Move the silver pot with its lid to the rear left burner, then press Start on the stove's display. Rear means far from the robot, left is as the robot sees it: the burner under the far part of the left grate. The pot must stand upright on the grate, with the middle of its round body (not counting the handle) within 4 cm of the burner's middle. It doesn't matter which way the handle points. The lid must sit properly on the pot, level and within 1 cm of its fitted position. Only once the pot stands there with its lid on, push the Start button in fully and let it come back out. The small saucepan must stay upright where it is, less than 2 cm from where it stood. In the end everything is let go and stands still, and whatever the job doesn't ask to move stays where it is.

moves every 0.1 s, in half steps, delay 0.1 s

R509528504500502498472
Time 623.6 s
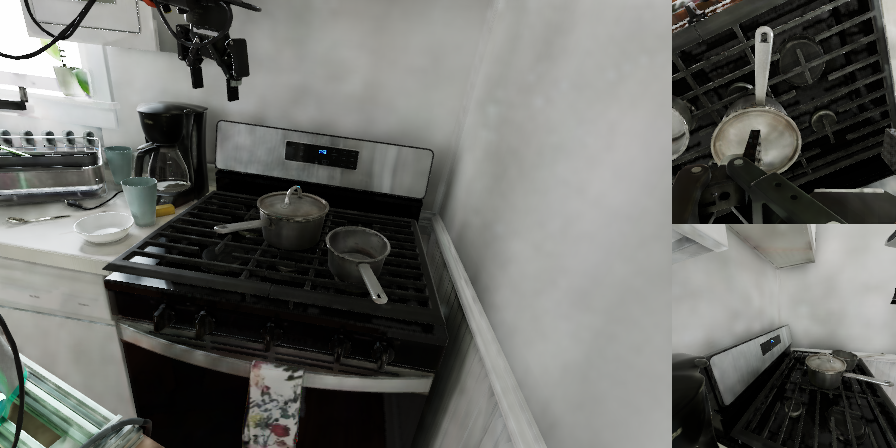C525 R446520418498598520414489549088e369463313

R516556510501504494472
R523576514502506492475
R532590514500506490486
R536594513500508490500
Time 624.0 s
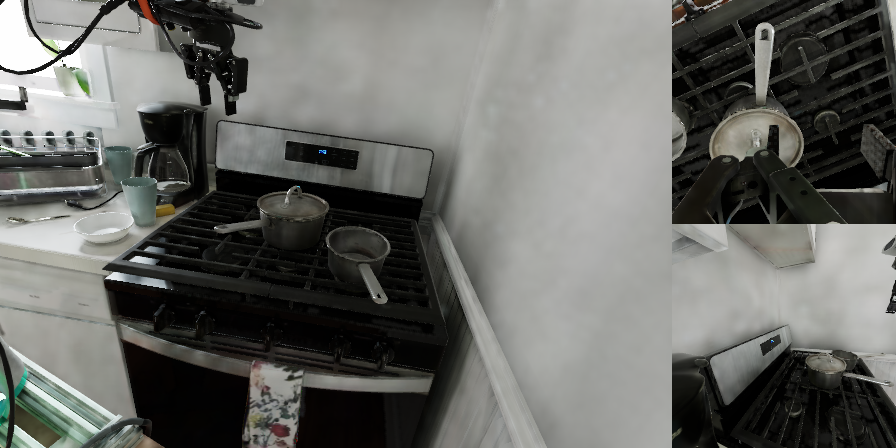C525 R447526419500598521414489550061e369462314

R537588511500508490500
R537588509501508488500
R537588509501510488500
R535584508501510488500
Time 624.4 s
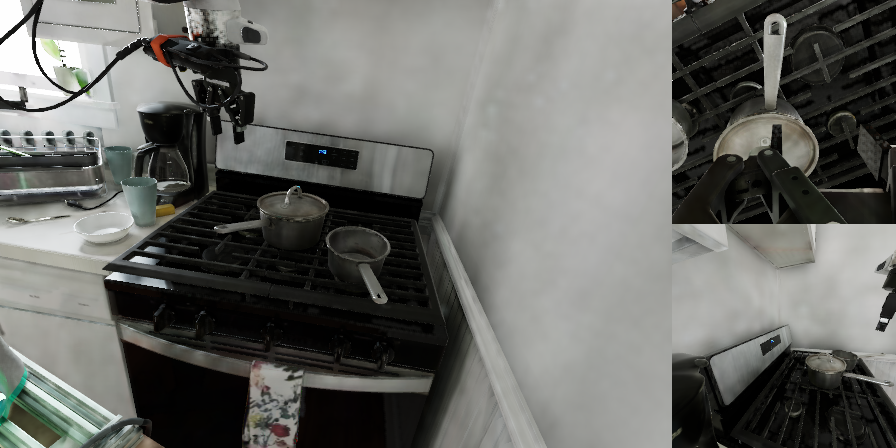C525 R451540422503598521415492552059e371461318

R535586510501508488500
R537588511501508488500
R537584511501508488500
R537588511500508490500
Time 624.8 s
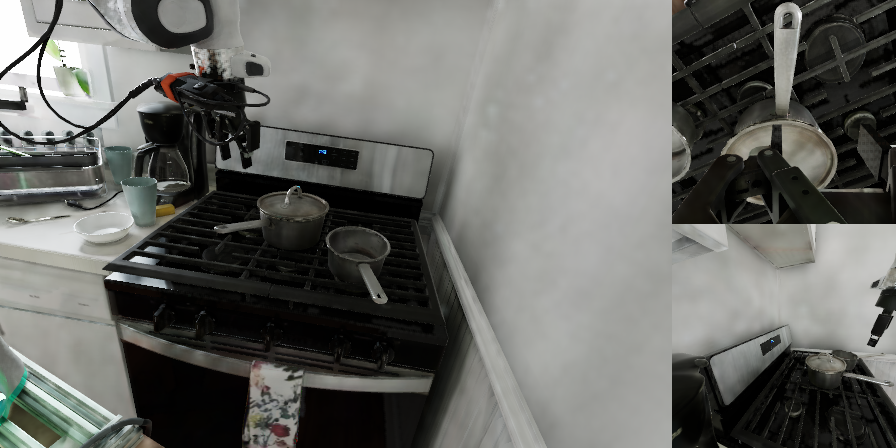C525 R455553424508597522416495554059e373460322

R537586511500508490500
R535582510500506490500
R529558507500506492500
R523550507499504494500
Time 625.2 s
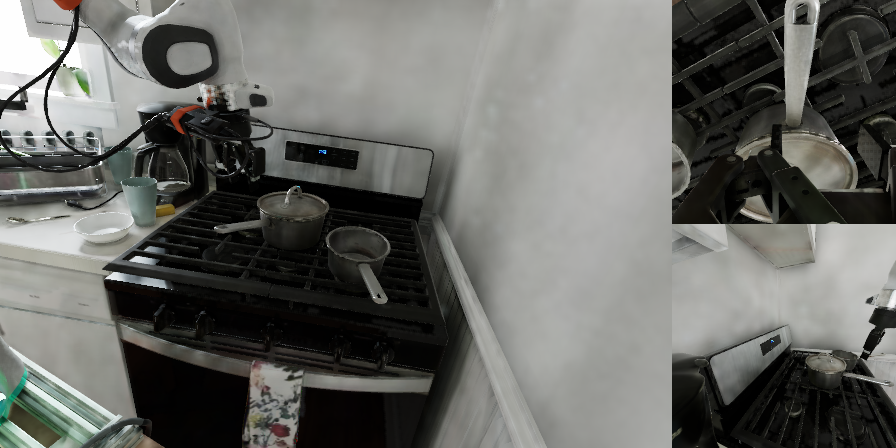C525 R458566426512597522417497556059e377460329

R521540507499504494500
R519536507
R517534506
R515528506
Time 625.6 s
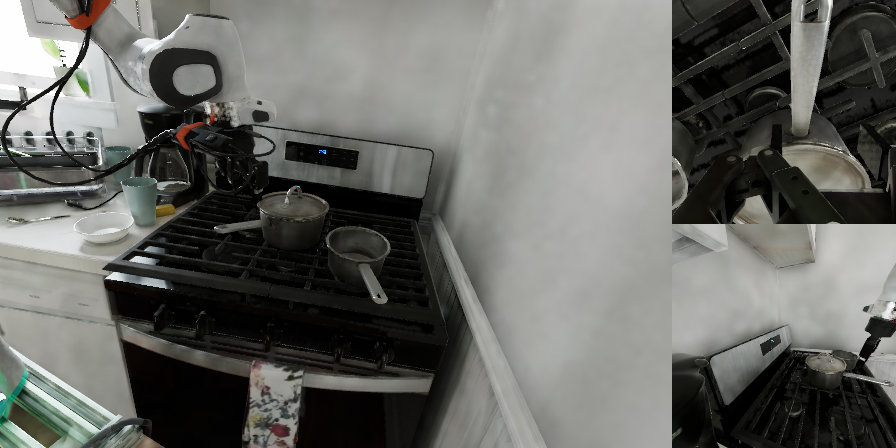C525 R460573427513597521418499557059e380459334

R513524505
R513520505
R511518505
R511518507
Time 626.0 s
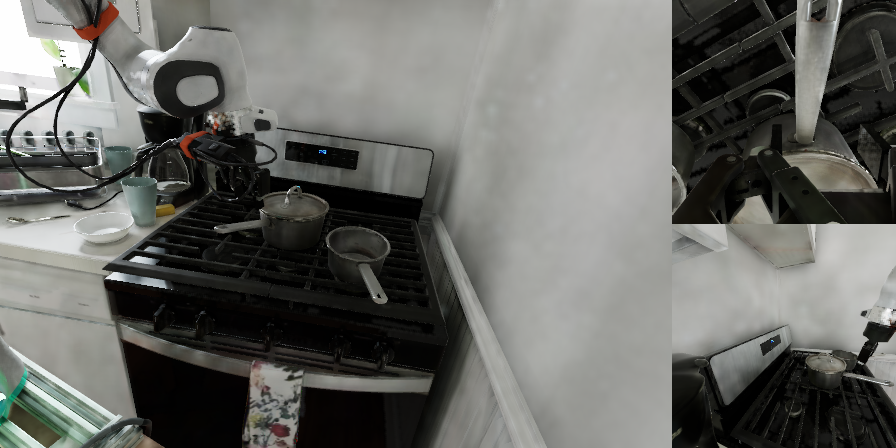C525 R461576428514597520418500557059e382459337

R509516506
R507510506
R505506505
R503500505
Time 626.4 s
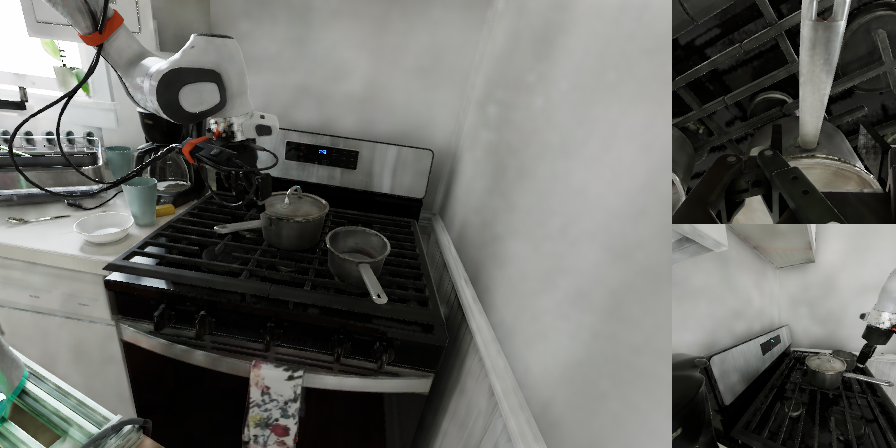C525 R462579428514597520418500557059e383460339

R503498505
R503498505
R503498505
R503498505
R501500502
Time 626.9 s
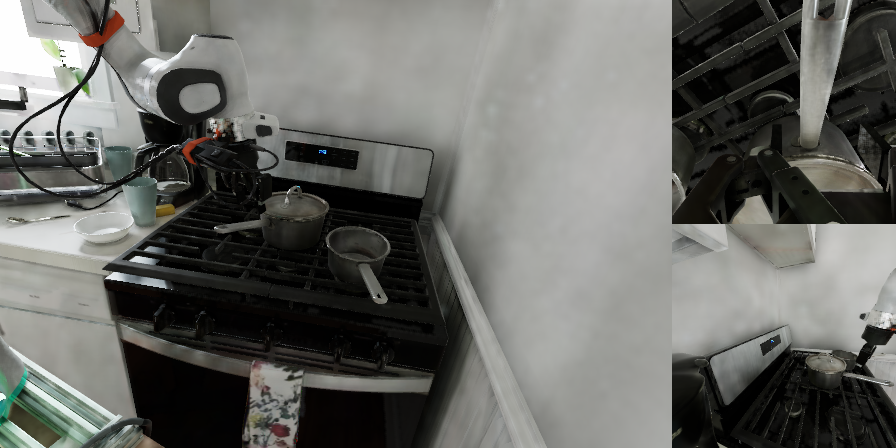C525 R462579428515597520418500557059e383460339

R500500502
hold
hold
R497500503
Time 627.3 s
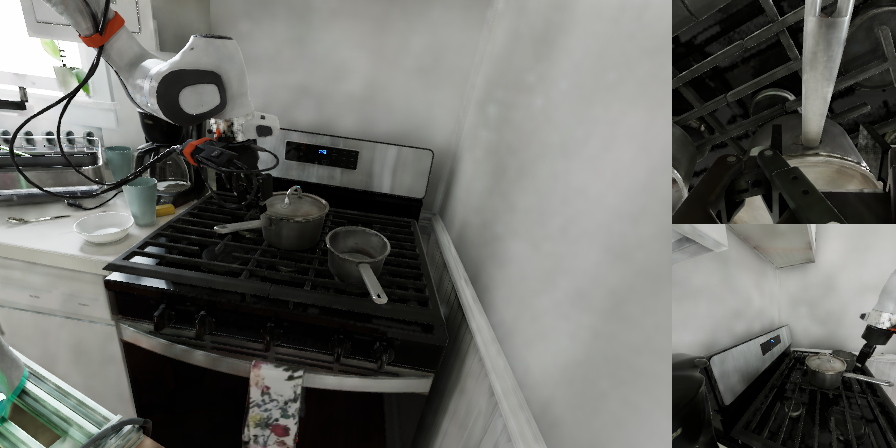C525 R462579428515597521418500558059e383460340

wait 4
R503522507
R509544514500498500500
R512558517
R514564518
R516558518498494500500
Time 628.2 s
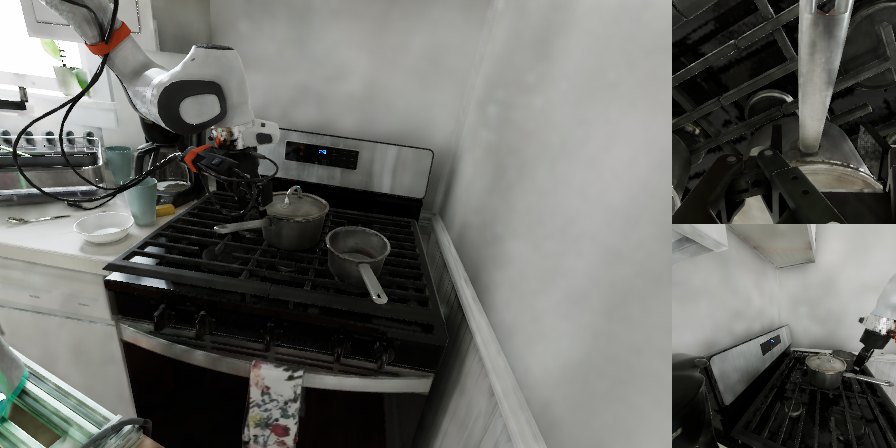C525 R462584430515596522419499558059e385460343

R515538514498494500500
R515526514498494500500
R517518514498494500500
R517514514500494500500
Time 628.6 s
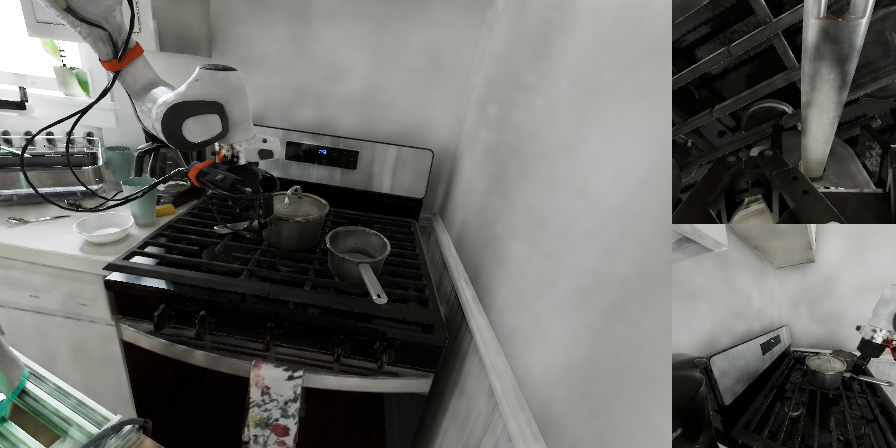C525 R463591431515597521419499558059e388461349

R517516514500494500500
R515518514499494498500
R515518516499494498500
R513518515498494500500
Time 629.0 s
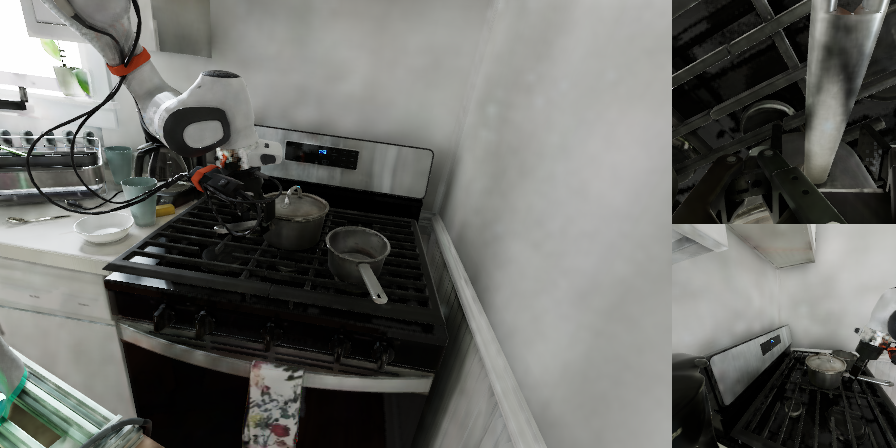C525 R464593432514597522418499558059e390462352

R513512515498494500500
R513506513
R512500511
R510498511
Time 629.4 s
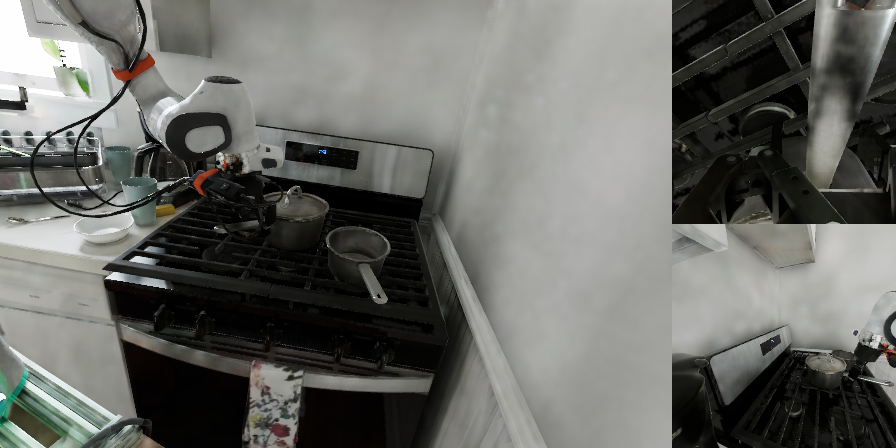C525 R464595432514597521418500557059e391463354

R508498510
R508498510
R508498510
R508498510
R508498510
R508498508
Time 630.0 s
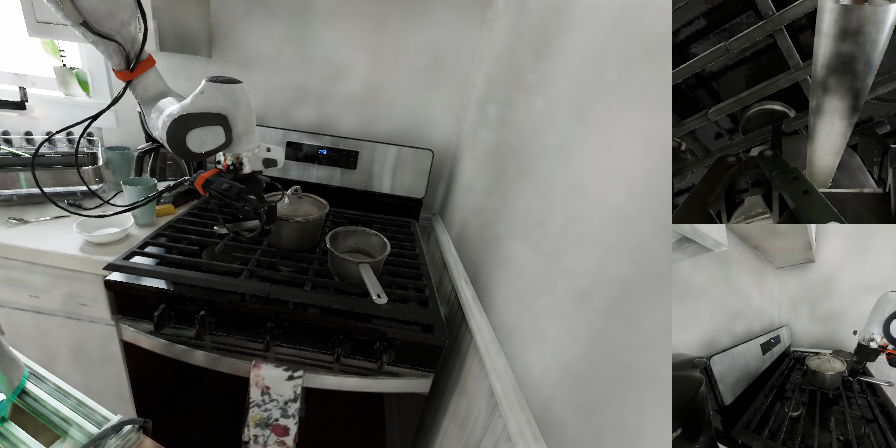C525 R465595433514597521418500557059e391463354

R505500505
hold
hold
hold
